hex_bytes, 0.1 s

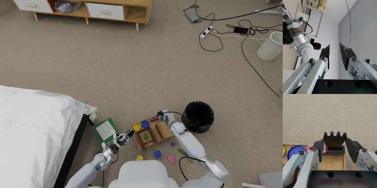R 145 1344 582, -33 63 70, 91 2 41, 46. L -72 1109 352, 73 -24 64, -40 -91 12, 23. Camera 1562, -1 87 50, 100 1 0

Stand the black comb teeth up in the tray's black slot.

7FC80A8017F88027FAFFF800800800800800800C2A
